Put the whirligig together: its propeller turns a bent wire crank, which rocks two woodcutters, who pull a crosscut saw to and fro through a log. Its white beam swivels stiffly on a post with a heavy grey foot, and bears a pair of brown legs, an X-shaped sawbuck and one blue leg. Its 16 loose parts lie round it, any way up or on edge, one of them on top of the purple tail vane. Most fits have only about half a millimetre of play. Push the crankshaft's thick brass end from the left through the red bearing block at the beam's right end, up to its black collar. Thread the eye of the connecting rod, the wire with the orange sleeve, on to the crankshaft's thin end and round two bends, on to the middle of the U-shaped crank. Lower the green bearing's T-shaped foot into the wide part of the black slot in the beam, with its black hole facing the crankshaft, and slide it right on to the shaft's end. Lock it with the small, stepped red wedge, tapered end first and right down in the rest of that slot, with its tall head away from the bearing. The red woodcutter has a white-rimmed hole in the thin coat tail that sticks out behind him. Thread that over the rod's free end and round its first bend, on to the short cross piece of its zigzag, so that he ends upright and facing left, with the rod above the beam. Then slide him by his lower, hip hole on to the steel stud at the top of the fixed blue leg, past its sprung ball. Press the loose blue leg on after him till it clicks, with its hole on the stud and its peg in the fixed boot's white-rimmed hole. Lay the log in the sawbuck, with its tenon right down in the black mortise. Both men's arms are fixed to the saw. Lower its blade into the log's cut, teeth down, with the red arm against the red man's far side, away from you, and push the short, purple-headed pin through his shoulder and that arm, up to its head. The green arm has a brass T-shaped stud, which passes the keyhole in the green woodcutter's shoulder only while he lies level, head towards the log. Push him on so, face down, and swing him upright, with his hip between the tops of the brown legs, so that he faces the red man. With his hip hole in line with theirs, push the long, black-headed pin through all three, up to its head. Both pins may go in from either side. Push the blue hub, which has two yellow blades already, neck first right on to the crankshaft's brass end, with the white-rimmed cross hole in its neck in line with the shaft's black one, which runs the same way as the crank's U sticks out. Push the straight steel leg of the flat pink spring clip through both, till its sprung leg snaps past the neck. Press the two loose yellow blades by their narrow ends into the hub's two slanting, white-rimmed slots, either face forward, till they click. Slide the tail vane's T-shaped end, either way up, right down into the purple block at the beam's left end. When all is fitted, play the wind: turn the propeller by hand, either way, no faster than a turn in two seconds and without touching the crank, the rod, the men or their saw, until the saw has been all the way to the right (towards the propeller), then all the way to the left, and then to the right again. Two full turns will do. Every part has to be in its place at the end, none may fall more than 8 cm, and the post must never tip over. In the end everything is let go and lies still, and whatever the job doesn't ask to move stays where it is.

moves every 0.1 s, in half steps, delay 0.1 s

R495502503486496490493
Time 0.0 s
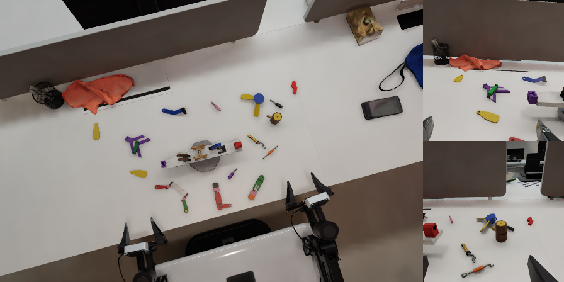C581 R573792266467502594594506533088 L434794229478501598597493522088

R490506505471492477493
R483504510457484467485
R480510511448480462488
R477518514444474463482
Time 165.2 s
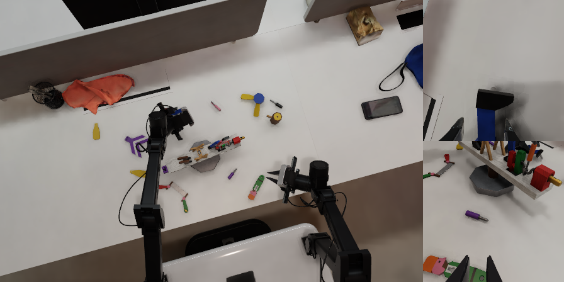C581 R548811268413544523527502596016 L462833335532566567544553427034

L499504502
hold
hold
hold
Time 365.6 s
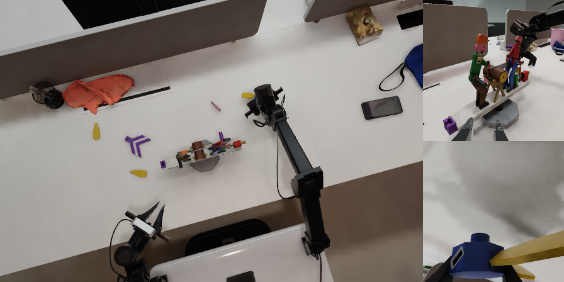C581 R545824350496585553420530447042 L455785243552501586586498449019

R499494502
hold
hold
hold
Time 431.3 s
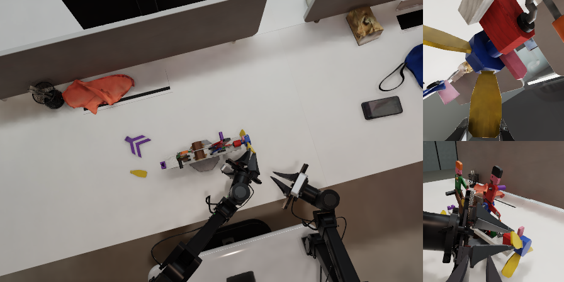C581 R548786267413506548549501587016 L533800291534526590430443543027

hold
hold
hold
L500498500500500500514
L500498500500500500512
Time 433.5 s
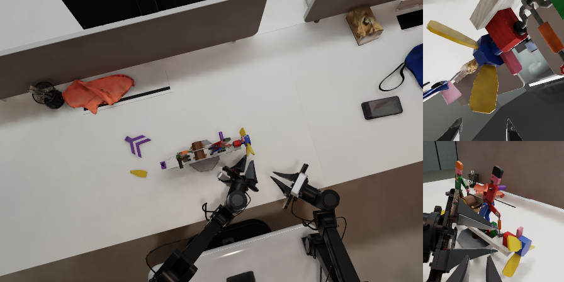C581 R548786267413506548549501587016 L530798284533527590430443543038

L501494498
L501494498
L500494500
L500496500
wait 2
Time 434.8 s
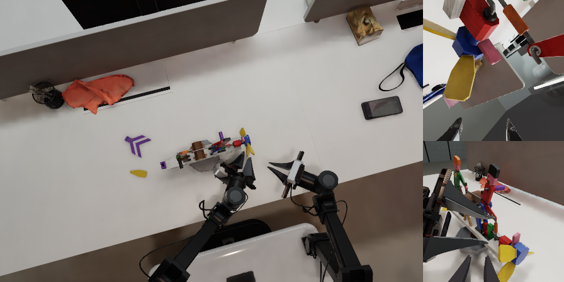C581 R544785281407516534535500594008 L525789287532534588436439547038

R465528588500456494492 L456472502482510526500
R471542566498462499500 L457472496483510524500
R476546547501470502500 L457472492483510522500
R480540519501480504500 L456474485486510521500
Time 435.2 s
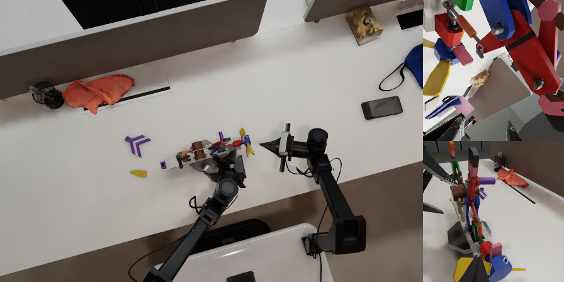C581 R538793296403519513514501599000 L517782288531546583447436555038

R482532505501488502500 L455474483486508519500
R488518497503492503500 L451470484487508517500
R493512496503494503500 L446464485487508517500
R486504492 L446464493492508514500
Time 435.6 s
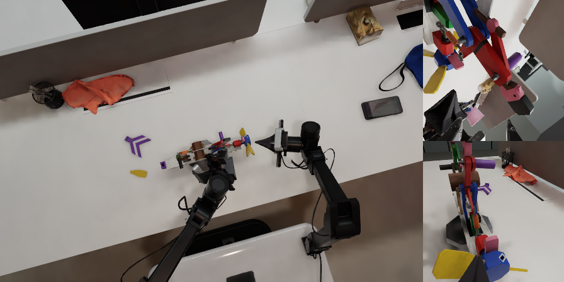C581 R537799298402519509510501600000 L508774286529554579455435561038

R477500487 L451466498497506512500
R468496487 L446458514503504511500
R469498491 L438444526509502511500
R480502484 L420426533516502511505
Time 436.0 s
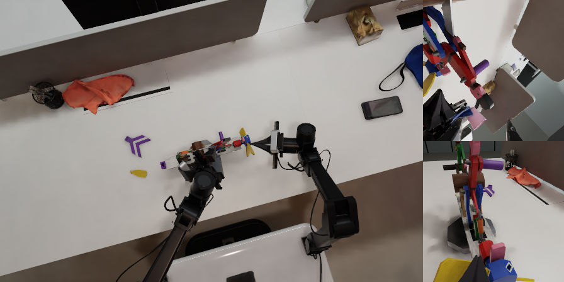C581 R532799296402518508508499600000 L497764289526553581459430559038

R491508474 L409418534519502514505
R500512471 L400416530518500518500
R503514474 L399420525517500520500
R505520476 L410494524499504527500
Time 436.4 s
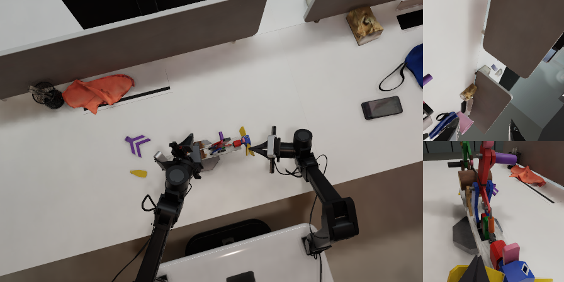C581 R531803291402518508508500600000 L478747295520543588463420547042

R504522478 L423566528480504534500
R504524480 L443618523465506534500
R504528485 L454622514463508529500
R503532488 L457608504466508526500
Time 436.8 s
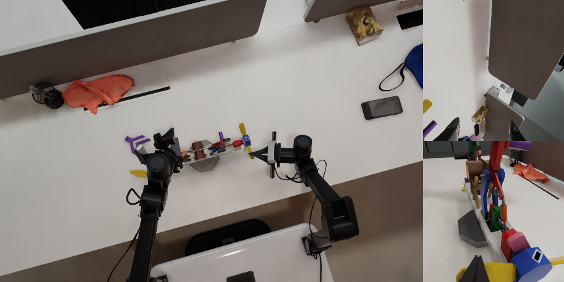C581 R532808287402518508508500600000 L465761300512558580479422559042

R502532492 L454606501464508523500
R505518497 L447614495460510522500
R508508500 L443620488458510523500
R514496502 L436630476452514522500
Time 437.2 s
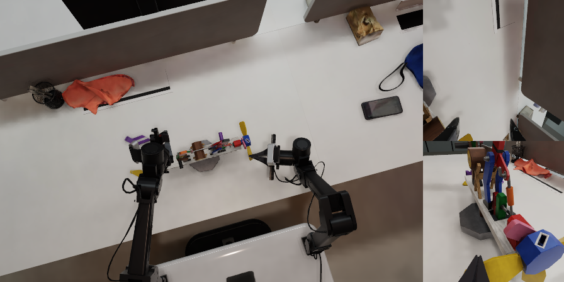C581 R532812287402518508508500600000 L456781300506576565491435576042

R518492503 L434634469450516521500
R526490503 L430636455447518518500
R532490503 L432632445444520515500
R532492503 L432624431443520509500
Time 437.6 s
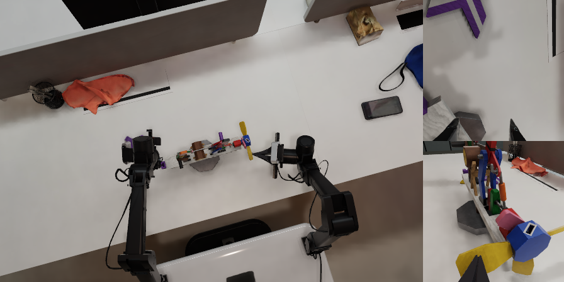C581 R537811289402518509509500600000 L443805294501592539505461592042

R531492501 L431618420442520506500
R518492497 L435590413449516504500
R504494493 L438566410455510504500
R498492493 L452538426468506503500
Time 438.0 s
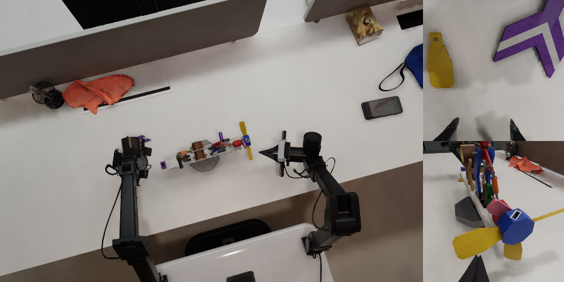C581 R542811290402519509510500600000 L430822280500599511514489598042

R498492493 L463528440474504503500
R498492493 L484516462484504499500
R498492493 L495510476488502499500
R499494496 L500508485492502498500
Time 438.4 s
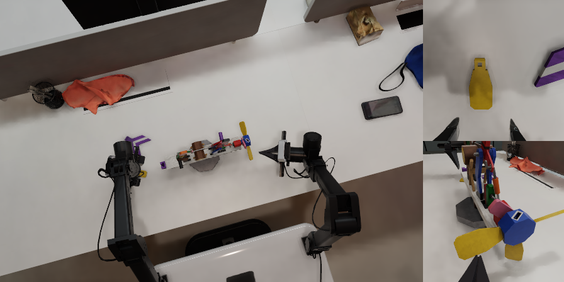C581 R542811289402518508509501600000 L425825274498600503515498599042

R499496498 L502508486492502498500
L503508488492502498500
L501506488492500498500
L501504490
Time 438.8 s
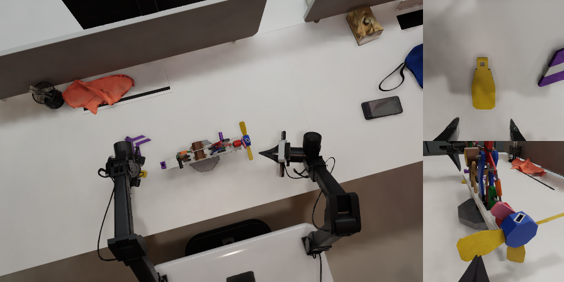C581 R541811289402517508508501600000 L426825273499600500516500599042

L502502494
hold
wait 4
L500514500
L498528499
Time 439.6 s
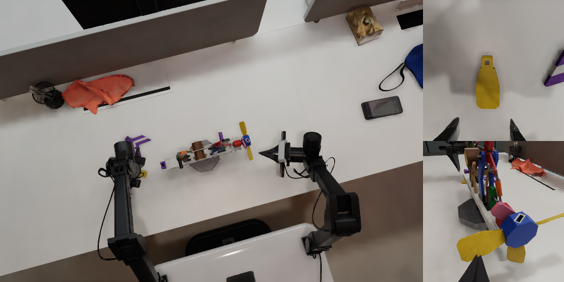C581 R541811289402517508508501600000 L426826272499600499516501599042

L498534501
L499530504
L498524506
L499522504
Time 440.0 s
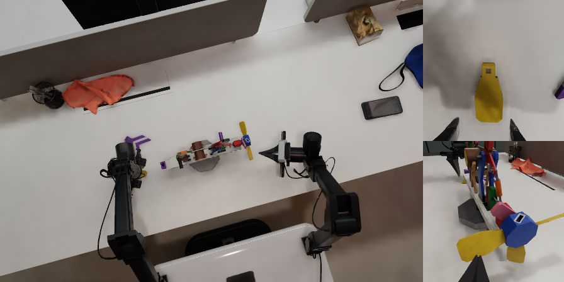C581 R541811289402517508508501600000 L426832272499600499515501599042

L499514504
L499512502
L499514502
L499514502
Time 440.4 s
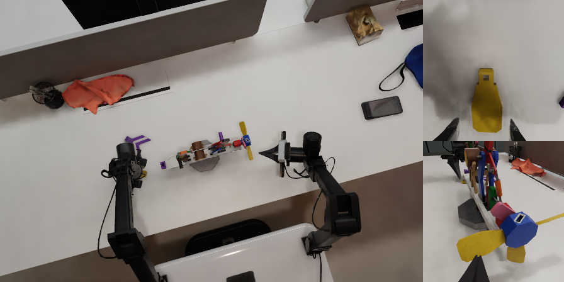C581 R541811289402517508508501600000 L426834272499600499515501599042

L499514504
L499514504
L499512502
L499506502
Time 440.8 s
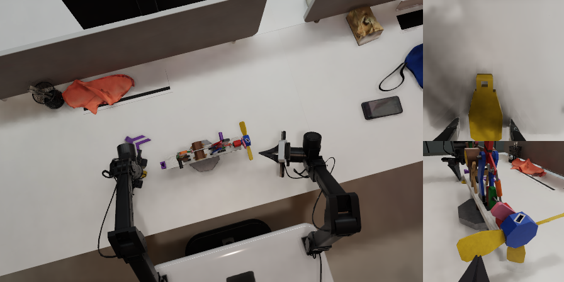C581 R541811289402517508508500600000 L426837272499600499515501599042

hold
hold
hold
L499502502501500502460
L499502502501500502460
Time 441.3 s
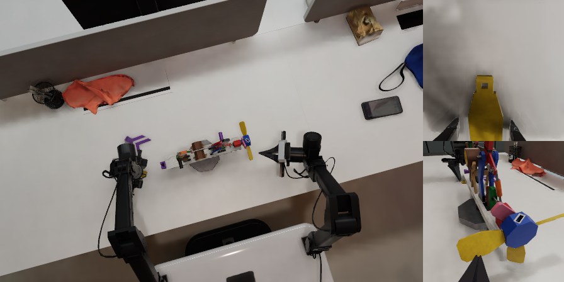C581 R541811289402517508508500600000 L426837273499600500515500599029

L501502498499500502471
L499502496498500501473
L499502496498500501473
L499500496498500501473
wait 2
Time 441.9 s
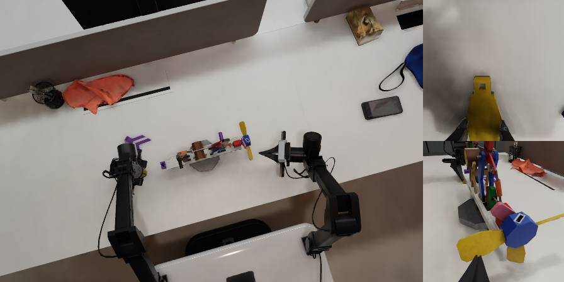C581 R541811289402517508508500600000 L426837273499600500516500599027

hold
hold
L501482498
L501464498
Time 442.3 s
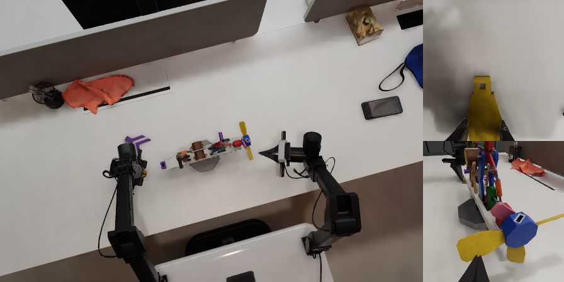C581 R541811289402517508508500600000 L425836272498600498516502599027

L501454504
L500452508
L502464509506500500490
L502480507
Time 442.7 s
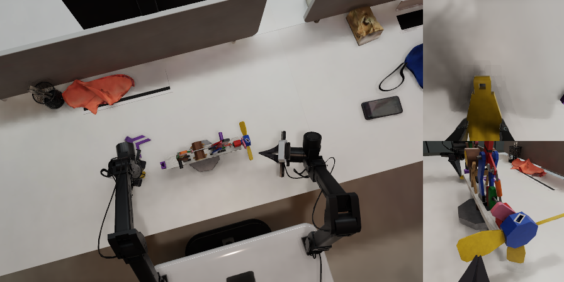C581 R541811289402517508508500600000 L425831271498600497516504599027

L502488509
L500490508
L500490508
L501488511
L502492509
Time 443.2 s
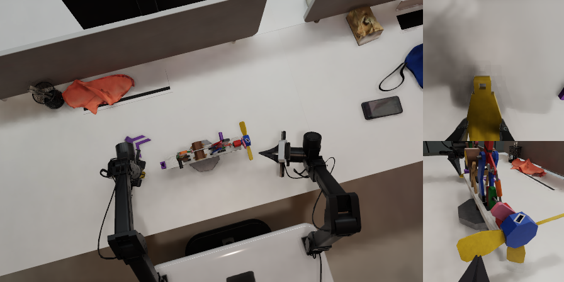C581 R541811289402517508508500600000 L425830271498600497516503599027

L500494506
L501496504
hold
hold
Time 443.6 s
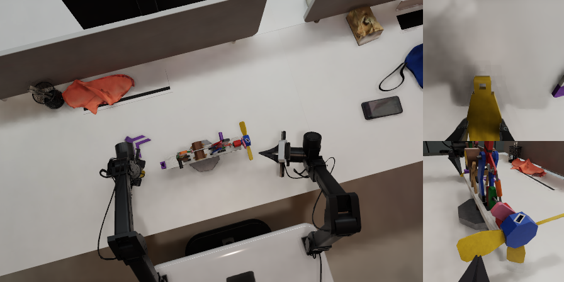C581 R541811289402517508508500600000 L425829272498600499516501599027

hold
hold
R493482510496502499514 L516482501506496500490
R484464520490502497506 L535462502513492498490
R473432530485502494505 L563434497524484495490
